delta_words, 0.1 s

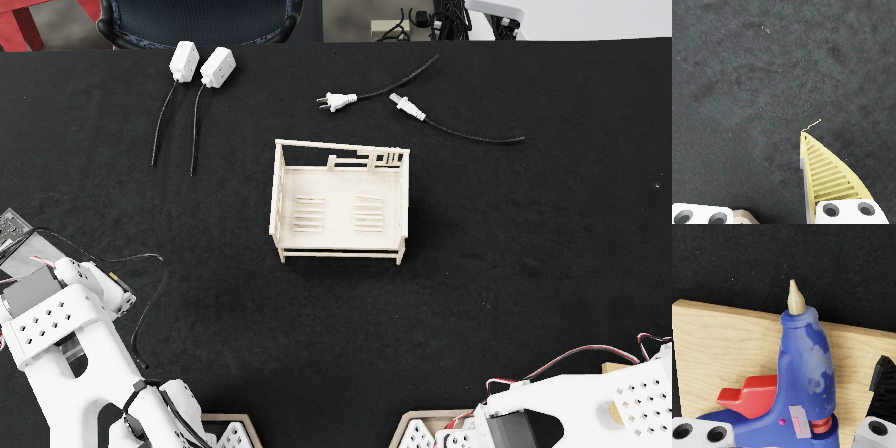R 361 512 65, 1 100 0, 100 -1 0, 50. L -204 466 133, -12 98 16, 61 -5 79, 11. Camera 545, 0 90 43, 100 0 0

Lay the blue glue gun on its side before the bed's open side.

R left 2 down 4 tipaway 0 close 42 L open 1
